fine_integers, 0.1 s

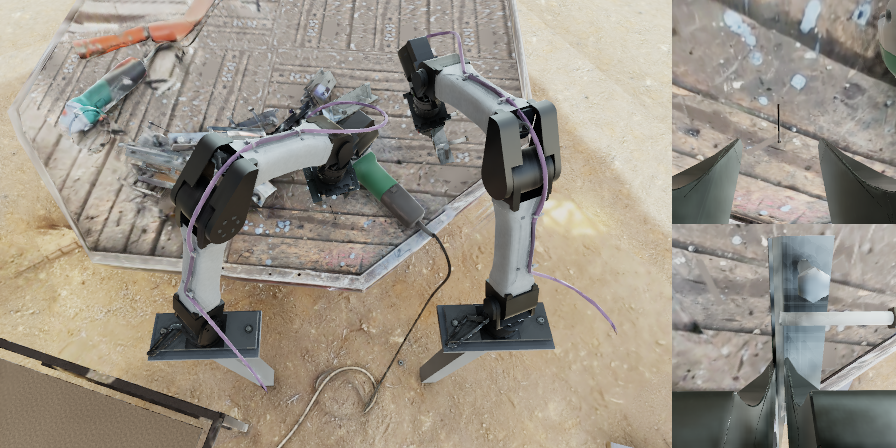R 446 -208 98, 42 -20 -89, 12 -95 28, 5. L 296 35 56, 32 11 -94, 29 -96 -1, 57. Camera -198 24 862, 46 0 -89, -3 -100 -2
44626,-20822,9848,28201,2581,5928,494,29640,3471,5570,-30012,-4420,-5242,5735

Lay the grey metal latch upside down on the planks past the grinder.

44386,-21636,6380,27607,3042,5172,0,29645,3476,5570,-30016,-4428,-5251,5750
